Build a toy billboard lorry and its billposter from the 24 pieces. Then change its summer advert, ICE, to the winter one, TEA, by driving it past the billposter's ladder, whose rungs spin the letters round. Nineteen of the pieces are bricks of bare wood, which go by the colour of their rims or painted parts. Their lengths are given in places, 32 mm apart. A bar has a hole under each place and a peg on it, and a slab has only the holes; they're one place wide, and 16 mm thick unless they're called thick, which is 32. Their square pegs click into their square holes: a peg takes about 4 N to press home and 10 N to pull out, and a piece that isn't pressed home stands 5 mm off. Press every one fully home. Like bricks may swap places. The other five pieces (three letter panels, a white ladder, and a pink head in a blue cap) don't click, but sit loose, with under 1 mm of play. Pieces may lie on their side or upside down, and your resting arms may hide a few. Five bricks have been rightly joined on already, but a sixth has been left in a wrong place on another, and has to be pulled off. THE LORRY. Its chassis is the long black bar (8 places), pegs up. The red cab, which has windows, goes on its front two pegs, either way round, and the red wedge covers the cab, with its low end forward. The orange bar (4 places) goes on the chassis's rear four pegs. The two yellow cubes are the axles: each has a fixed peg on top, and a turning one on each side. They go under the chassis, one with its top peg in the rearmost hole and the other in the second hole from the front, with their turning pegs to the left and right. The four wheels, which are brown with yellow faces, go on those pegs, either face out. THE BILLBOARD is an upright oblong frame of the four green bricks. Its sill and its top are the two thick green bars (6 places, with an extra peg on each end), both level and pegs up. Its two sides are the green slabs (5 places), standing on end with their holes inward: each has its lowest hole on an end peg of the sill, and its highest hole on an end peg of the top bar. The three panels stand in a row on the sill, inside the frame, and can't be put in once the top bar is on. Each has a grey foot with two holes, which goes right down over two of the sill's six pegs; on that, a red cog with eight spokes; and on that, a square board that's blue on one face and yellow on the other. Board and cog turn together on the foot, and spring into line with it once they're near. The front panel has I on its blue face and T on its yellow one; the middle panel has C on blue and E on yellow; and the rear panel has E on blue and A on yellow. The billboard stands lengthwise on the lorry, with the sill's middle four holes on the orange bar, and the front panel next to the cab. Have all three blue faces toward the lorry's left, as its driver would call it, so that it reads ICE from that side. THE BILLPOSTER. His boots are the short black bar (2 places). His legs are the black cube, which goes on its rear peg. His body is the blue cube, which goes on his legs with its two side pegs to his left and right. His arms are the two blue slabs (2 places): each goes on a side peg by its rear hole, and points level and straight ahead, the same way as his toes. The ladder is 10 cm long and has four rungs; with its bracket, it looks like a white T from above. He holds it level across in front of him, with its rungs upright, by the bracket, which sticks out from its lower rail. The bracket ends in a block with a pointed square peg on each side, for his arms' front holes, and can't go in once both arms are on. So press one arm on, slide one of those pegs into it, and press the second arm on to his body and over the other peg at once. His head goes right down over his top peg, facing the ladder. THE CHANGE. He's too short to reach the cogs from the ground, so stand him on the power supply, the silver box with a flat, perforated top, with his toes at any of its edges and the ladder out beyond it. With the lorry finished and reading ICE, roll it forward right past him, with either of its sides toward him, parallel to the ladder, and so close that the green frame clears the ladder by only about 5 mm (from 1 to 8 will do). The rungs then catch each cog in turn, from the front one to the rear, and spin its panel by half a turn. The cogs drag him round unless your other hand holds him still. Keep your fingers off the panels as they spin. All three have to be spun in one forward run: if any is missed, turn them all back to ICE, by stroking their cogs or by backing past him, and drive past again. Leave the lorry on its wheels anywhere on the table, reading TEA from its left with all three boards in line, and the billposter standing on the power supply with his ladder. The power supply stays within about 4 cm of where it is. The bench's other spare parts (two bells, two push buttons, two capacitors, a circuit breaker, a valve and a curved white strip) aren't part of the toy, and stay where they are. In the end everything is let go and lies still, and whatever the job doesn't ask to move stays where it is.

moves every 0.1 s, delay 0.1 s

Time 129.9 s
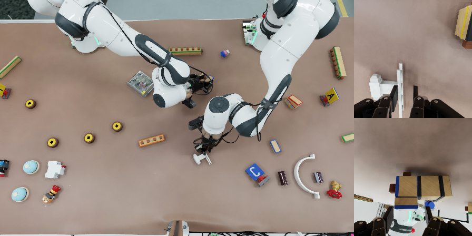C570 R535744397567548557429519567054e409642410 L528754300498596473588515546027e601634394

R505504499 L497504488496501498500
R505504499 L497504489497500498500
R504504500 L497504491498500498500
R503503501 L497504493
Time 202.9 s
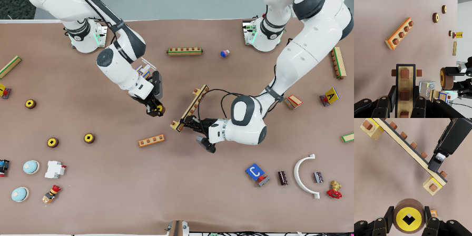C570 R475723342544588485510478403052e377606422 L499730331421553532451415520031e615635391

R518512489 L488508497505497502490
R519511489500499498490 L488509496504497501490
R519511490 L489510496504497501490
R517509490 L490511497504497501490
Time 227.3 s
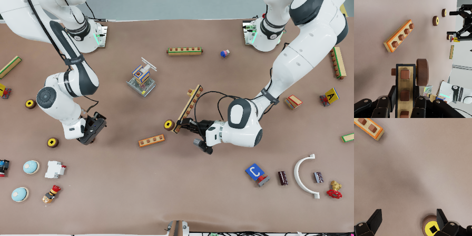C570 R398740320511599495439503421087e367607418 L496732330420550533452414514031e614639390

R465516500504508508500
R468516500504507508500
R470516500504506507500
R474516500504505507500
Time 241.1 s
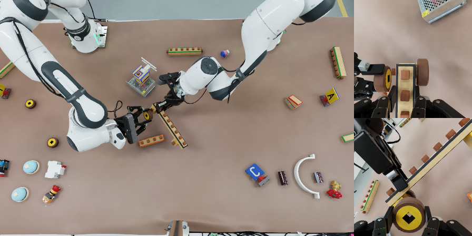C570 R461732342569550552512563423052e359634394 L473730345446583488569552550031e595622405

R496496514 L502501501
R496497511498502502490 L502501501
R496497508498502502490 L502501501
R496498506
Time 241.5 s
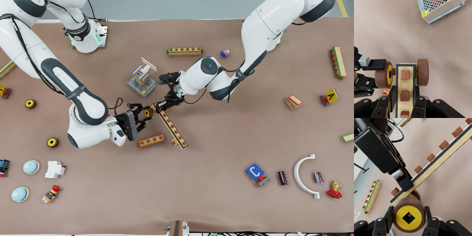C570 R461731345569550552512563424052e359632395 L473731345446583488569552550031e595622405

R496498504
R496498503
R496499503
R496498503
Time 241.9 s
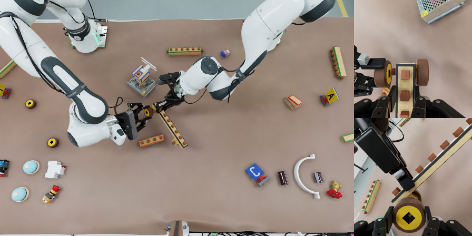C570 R461731345570551551510563423052e359631396 L473731345446583489569552550031e595622405

R496498503
R498498502
hold
hold
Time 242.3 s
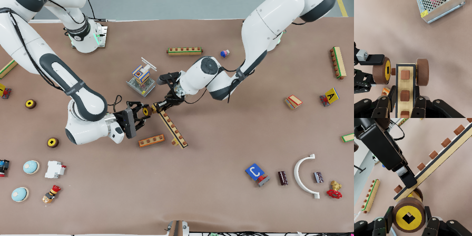C570 R460730346569552550509562422052e358629397 L474731345446583488569552550031e595622405

R502501499
R502501498
R501501498
R501501498
R501501498
R501501498
R501501498
R504502499
R507503500501501499490
R506503500
R506503501
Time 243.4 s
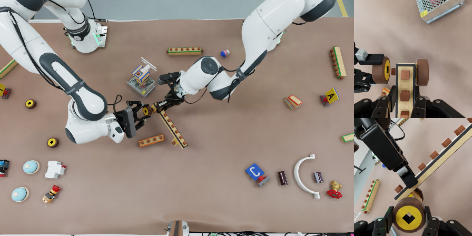C570 R460730347570552550509562422052e358628397 L474731345446584488570552550031e595622405

R504503501
R504502500
R503502500
R503502500
R503502500
R503501500
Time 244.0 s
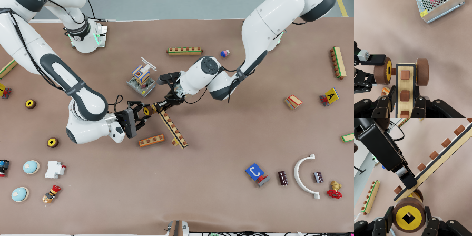C570 R461731347570551550509563423052e358629397 L474731345446584488570552550031e595622405

R502501500
hold
hold
hold
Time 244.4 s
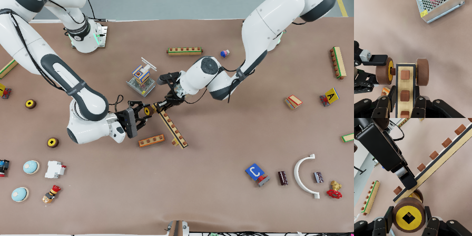C570 R461731347570551550509563423052e358629397 L474731345446584488570552550031e595622405

R500500498
R500500497
R500500497
R500500498
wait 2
R501502499
R502502500500499501490
R501502500
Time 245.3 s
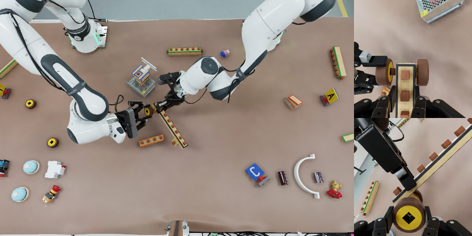C570 R462731347570551550509563423052e359629397 L474731345446584488570552550031e595622405

R500502500
R499502500
R498502500
R498502501
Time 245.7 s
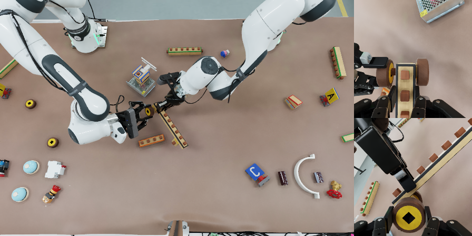C570 R462731346570551550509562422052e359630397 L474731345446584489570552550031e595622405

R498502501
R498501501
R498501501
hold
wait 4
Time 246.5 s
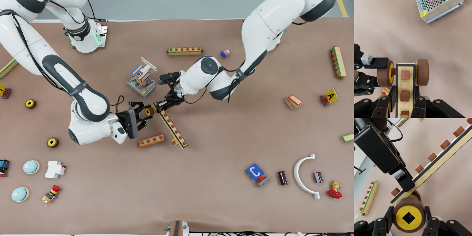C570 R462732346570552550509562422052e359630397 L474731346446584489570552550031e595622405

R499500503
R500500505
R500500505
R500500505
R500500505
R500500505
R500500505
R500500505
R500500505
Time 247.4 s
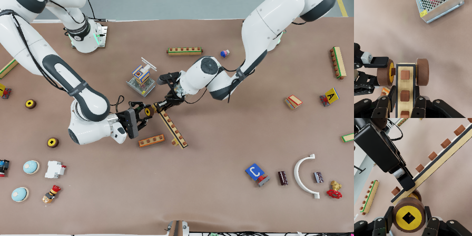C570 R462732347570552550509563423052e359630397 L474731346446584489570551550031e595622405

R500500504
R500499504
R500499503 L499498499
R500499503 L499498499
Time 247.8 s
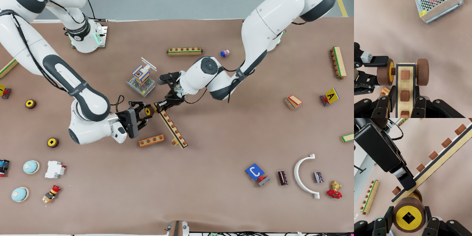C570 R462732347569552550509563423052e359630397 L474731346447584489570551550031e595622405

R500499502 L499497499
R500499502 L498497498
L498497498
R501501502 L498497498
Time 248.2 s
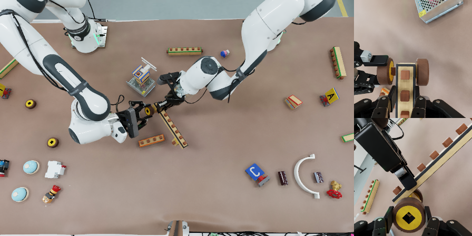C570 R462732348569552550509563423052e359630397 L474731346447584489570551550031e595622405

R503503503500501499490 L499497498
R503503503 L499497498
R503503503 L499497498
R503503502 L498497498
R503503502 L498497498
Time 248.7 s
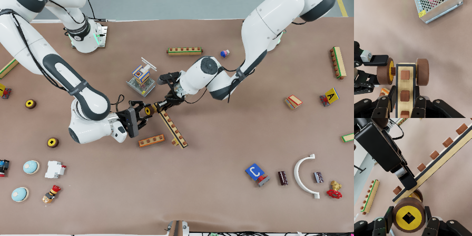C570 R462732348569552550509563423052e359629397 L474731346447584489570551550031e595622405

R503502502 L498497498
R503502502 L498497498
R503502502 L498497498
R503502502 L498497498
R503503502 L498497498
R503503502 L499497498
R503503502 L499498498
R503503502 L498498499
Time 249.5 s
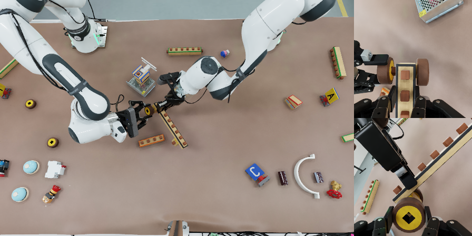C570 R462732348569552550509563423052e359629397 L474731346447584489570551550031e595621405

R504503502 L498498500
R504503502 L497498501
R505503502 L497499502
R505503502 L497499502
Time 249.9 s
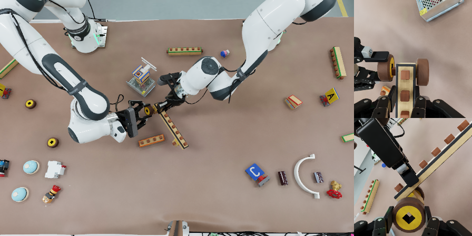C570 R461732348569552550509563423052e359629397 L475731345447584488570551550031e595621405

R505503501 L497499502
R506503501 L497499502
R506503501 L497499502
R498495493501501500490 L497499502
R491489486 L497499502
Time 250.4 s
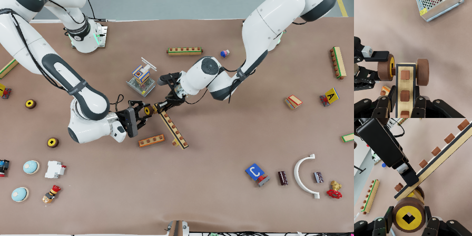C570 R461732348569552550509563423052e358629397 L474731345447584488570551550031e595621405

R490488484 L497499503
R492494480 L498502504
R496501477502500500490 L501506506
R500509474 L504510507
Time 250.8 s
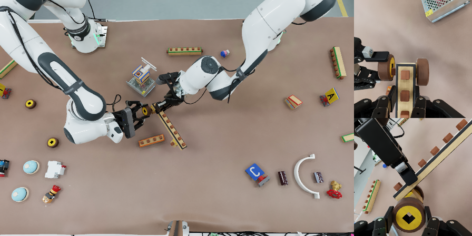C570 R459729346570552550508563423052e358629397 L472728344445582487568554549031e595621405

R502513473 L505511507
R503515472 L506512506
R502513475 L507512506
R501511476 L506511505
